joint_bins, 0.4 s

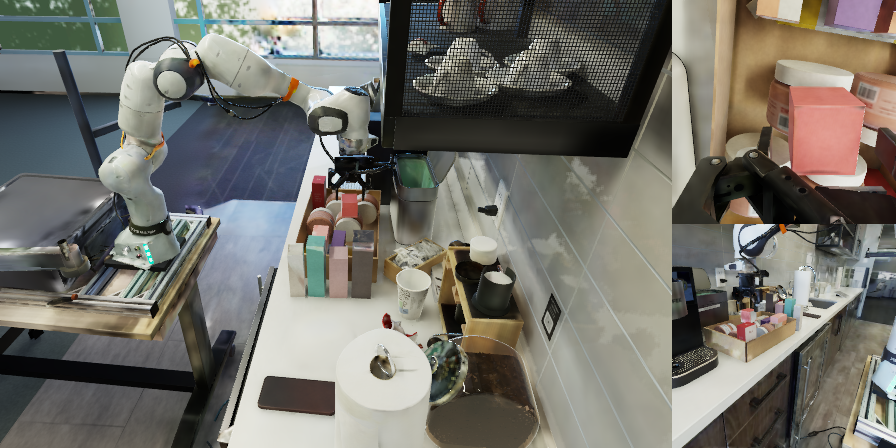R joints -2 20 13 -102 -5 121 -88, 629 103 150, -2 0 -100, -99 -16 2, 78. Camera 729 -1108 862, -10 83 -55, 99 12 0

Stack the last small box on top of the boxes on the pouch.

128 129 128 127 128 129 127 100
